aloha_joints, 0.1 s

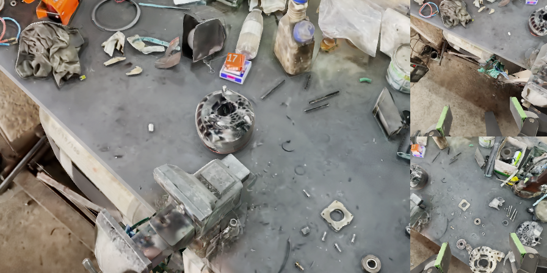R joints 0 -54 -7 -158 -3 133 -5, 391 -341 383, 49 2 -87, 5 -100 1, 88. L joints 2 -53 4 -158 -1 134 9, 394 337 378, 48 -1 -88, -4 -100 0, 88. Camera 68 -66 956, 53 7 -85, 14 -99 0
[0.041, -0.920, 0.066, -2.755, -0.012, 2.331, 0.160, 1.00, 0.007, -0.945, -0.117, -2.761, -0.053, 2.326, -0.088, 1.00]

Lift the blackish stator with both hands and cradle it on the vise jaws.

[0.017, -0.823, 0.063, -2.719, -0.024, 2.393, 0.154, 1.00, 0.037, -0.849, -0.127, -2.731, -0.035, 2.394, -0.092, 1.00]
